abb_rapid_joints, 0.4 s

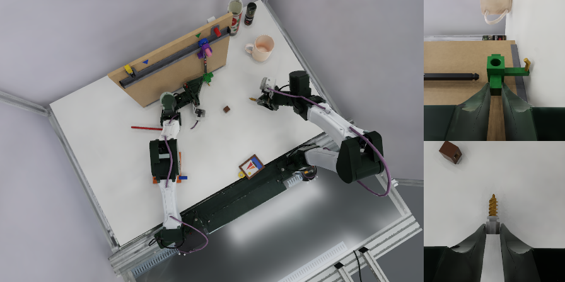R joints -11 80 35 -8 -41 -40, 312 -271 58, 59 56 -59, 68 -73 -1, 17. L joints -26 159 105 54 65 89, 516 -95 47, 0 -100 0, 0 0 -100, 14. Camera 166 55 958, 10 -6 -99, -49 -87 1
T_ROB_R: MoveAbsJ [-11.2,79.6,34.9,-8.0,-41.4,-39.6], vmax, fine, tool0;
T_ROB_R: g_MoveTo 17.4;
T_ROB_L: MoveAbsJ [-25.9,158.9,104.9,54.5,64.7,89.3], vmax, fine, tool0;
T_ROB_L: g_MoveTo 13.9;

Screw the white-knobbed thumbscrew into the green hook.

T_ROB_R: MoveAbsJ [5.5,80.2,35.0,7.8,-20.3,-14.1], vmax, fine, tool0;
T_ROB_R: g_MoveTo 0.0;
T_ROB_L: g_MoveTo 0.0;
